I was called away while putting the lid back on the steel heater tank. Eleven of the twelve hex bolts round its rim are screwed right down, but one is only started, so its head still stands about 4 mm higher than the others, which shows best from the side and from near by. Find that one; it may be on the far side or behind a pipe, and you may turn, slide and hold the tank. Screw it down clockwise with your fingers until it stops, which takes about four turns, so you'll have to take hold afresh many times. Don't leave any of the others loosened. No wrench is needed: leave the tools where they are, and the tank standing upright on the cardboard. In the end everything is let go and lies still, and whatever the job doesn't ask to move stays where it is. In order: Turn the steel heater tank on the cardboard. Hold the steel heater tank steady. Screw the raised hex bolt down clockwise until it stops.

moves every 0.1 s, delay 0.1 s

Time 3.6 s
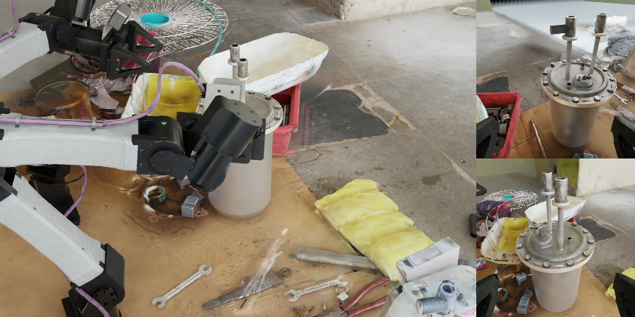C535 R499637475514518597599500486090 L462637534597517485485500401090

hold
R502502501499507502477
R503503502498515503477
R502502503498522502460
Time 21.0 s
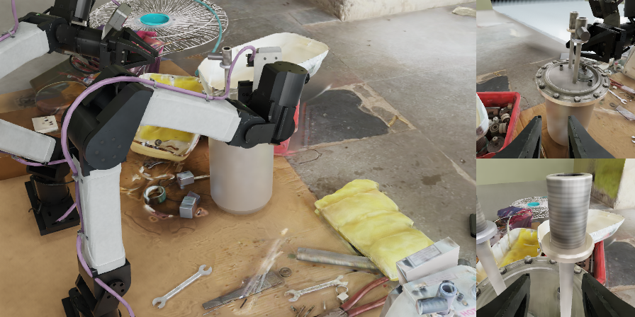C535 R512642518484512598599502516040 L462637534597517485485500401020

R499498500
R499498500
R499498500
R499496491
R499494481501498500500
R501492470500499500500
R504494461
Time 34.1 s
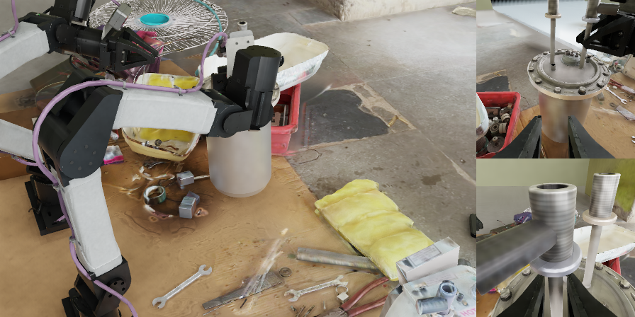C535 R499634517476509597597496524017 L462637534597517485485500401020

R501504500
R501504500
R500504500
R500504500
R499507498499499502490 L500504501499495503500
R497510495 L500507501499489505500
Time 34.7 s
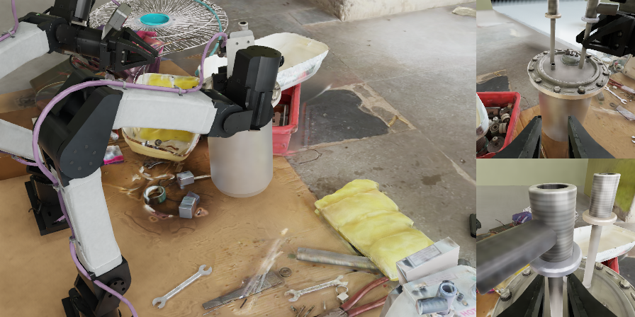C535 R500634517477509597597495523017 L462637534597518485485499401020

R495513493 L500510499498483508500
R493516492 L501512498498479509500
R492514493 L502514500497475510500
R491509495 L502514504497472510500
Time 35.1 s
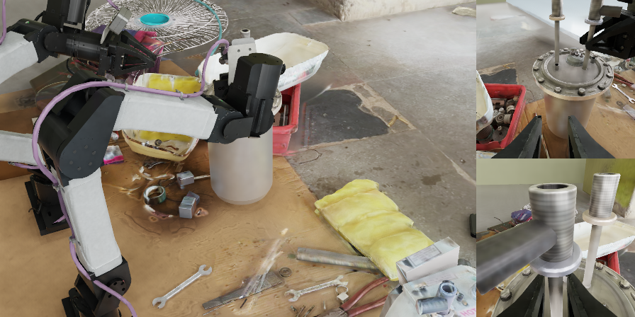C535 R500637516478510597597497522017 L462637531597522495494501400020

R493506497501499501490 L504515508496470510500
R495507497500500501490 L503514511497468509500
R498507500 L504514511497468509500
R500509502499500502490 L504511511497467508500
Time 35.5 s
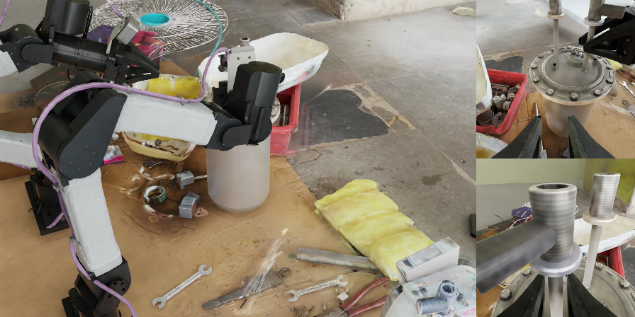C535 R500641515479511597598499522017 L464640523594531509509501400020

R502511504498501503490 L506508512497467507500
R505513506497501504490 L509505511497468506500
R505521505496502505490 L511501511497469505500
R505528504495502507490 L511499508497470504500
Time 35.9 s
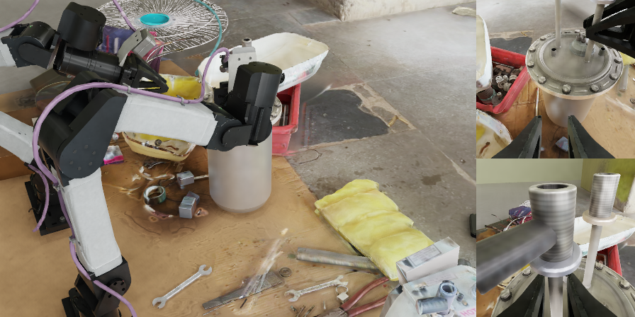C535 R501641515480511597598499520017 L469645518587543523526500403020

R505537503493503508490 L512499506496472503500
R506546503492504510490 L512500504497475502500
R505547503492504510490 L506499507498480500500
R506554502490505511490 L506500506499483500500
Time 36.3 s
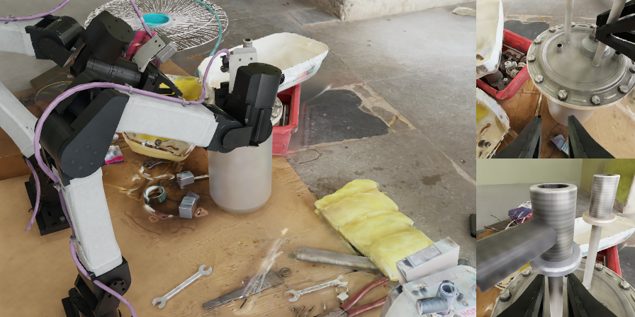C535 R501641516480510597598499520017 L474647516578550537543500409020

R507560502488505512490 L506499506499485499500
R507563502486506513490 L508497503499487499500
R506562502486505514490 L508500503500489499500
R506562501485505514490 L506500504501491498500
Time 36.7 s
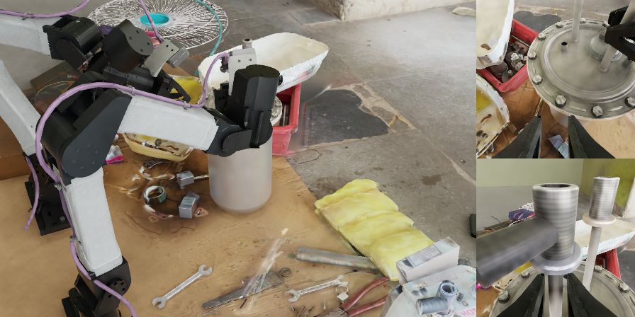C535 R501641516480508598598497520017 L478649516571554546554500416020

R507562501485506514490 L505499505502492498500
R506562501485506515490 L505498504502493498500
R506562501485506515490 L506498503502493498500
R506562501485506515490 L507498503502494498500
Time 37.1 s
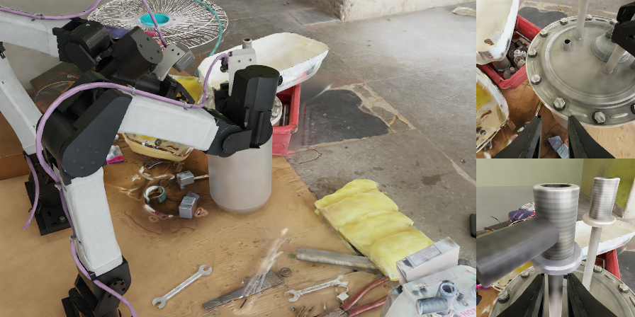C535 R501641516480508598598496520017 L480651516567555549559501419020

R507562501485506515490 L506498503502495498500
R506561500484506516490 L504496503502496498500
R506561500484506516490 L503494503502496497500
R506561500483506516490 L502493503502496496500
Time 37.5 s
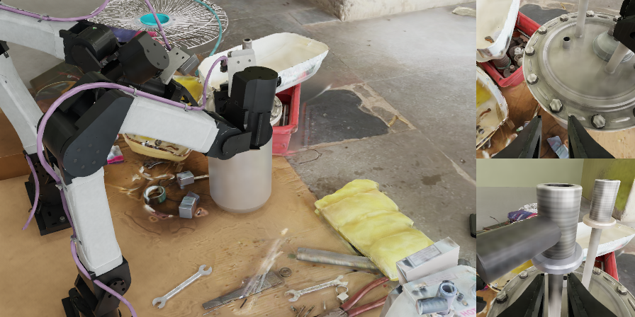C535 R501641516480507598598494520017 L481653516566556550560501420020

R506561500483506516490 L502493503503496497500
R506561500483506516490 L502493503503497497500
R506561500483506516490 L502493503503497497500
R506561500483506516490 L502494502502498497500
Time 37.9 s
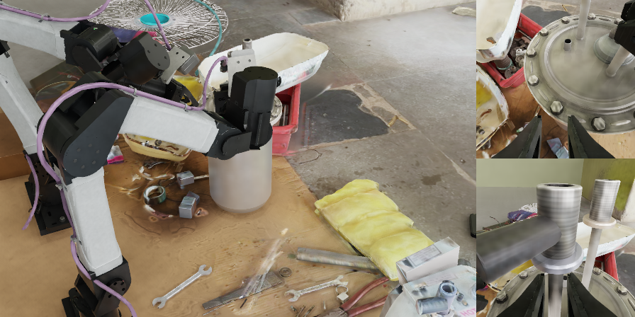C535 R501641516480507598598494520017 L481652516565555552561502421020

R506561500483506516490 L501495501
R506561500483506516490 L501497501
R507561500483506517490
R506561500483506516490
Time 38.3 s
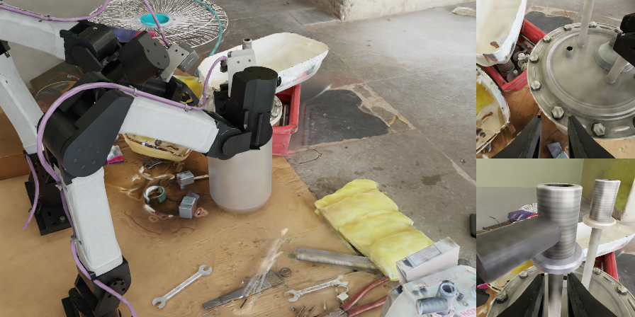C535 R501641516480507598598494520017 L481651517566553554563501422020

R507561500483506516490
R507561500483506516490
R506561500483506517490 L503502501500501501500
R506561500483506516490 L507503502500503501500
R506561500483506516490 L509504503500503501500
R506561500483506516490 L510505504500504501500
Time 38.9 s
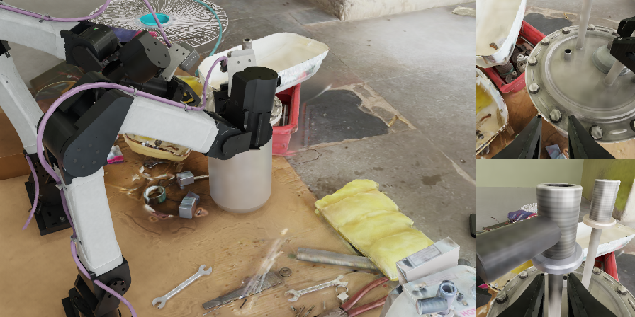C535 R501641516480507598598494520017 L483650517567552554563501422020

R506561500483506517490 L508507503500504502500
R506561500483506517490 L506511502500504503500
R507561500483506516490 L504516502500503503500
R506561500483506516490 L502519501500503504500
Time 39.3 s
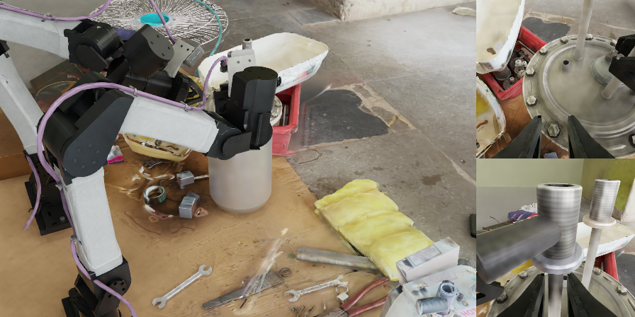C535 R501641516480507598598494520017 L485649518568550553562499421020

R506561500483506516490 L500521501500502504500
R506561500483506516490 L500517500500502504500
R506561500483506517490 L499514500500502504500
R506561500483506516490 L499512500500502504500
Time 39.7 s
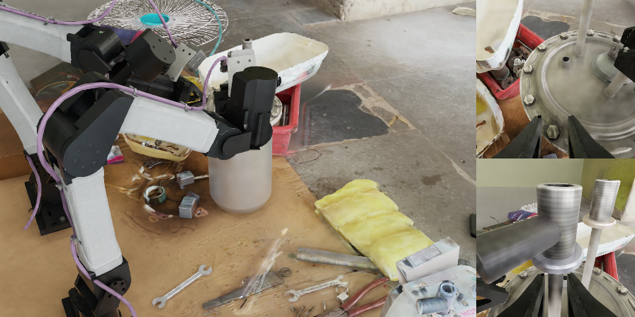C535 R501641516480507598598494520017 L486652519568551553562499421020

R506561500483506517490 L499512500500502504500
R507561500483506517490 L498512500500502504500
R507561500483506517490 L498512500500502504500
R506561500483506516490 L498510500500502504500
R506561500483506516490 L499506500
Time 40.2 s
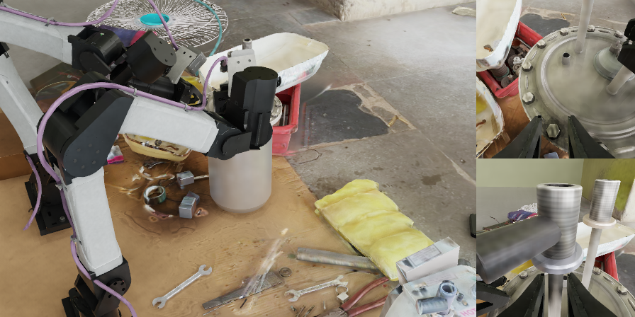C535 R501641516480507598598494520017 L485653519568552552561500421020

R506561500483506517490 L500503500
R506561500483506517490 L500502500
R507561500483506517490
R507561500483506516490
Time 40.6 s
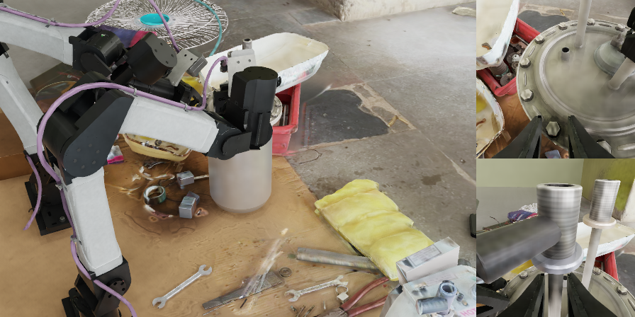C535 R501641516480507598598494520017 L485655518567553551560501420020

R506561500483506516490
R506561500483506517490
R507565500483506516490
R507568500483506516490
R507569500483506516490
R507573500483507517490
R507573500482507517490
R507572500482507517490
